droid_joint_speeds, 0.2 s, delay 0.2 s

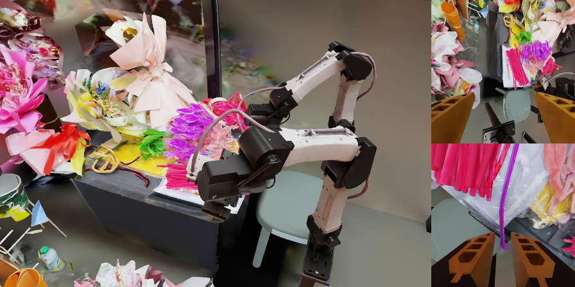R joints 35 94 58 -40 3 -11, 277 -46 58, 22 11 -97, 70 -71 8, 23. L joints 43 92 109 -94 40 30, 288 352 320, 56 -35 -75, 1 -90 43, 94. Camera 99 824 931, 27 -68 -68, -93 -36 -1

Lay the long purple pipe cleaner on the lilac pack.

[0.00, 0.06, -0.01, 0.06, 0.00, 0.00, 0.74, 0.00, 0.00, 0.00, 0.00, 0.00, 0.00, 0.00]
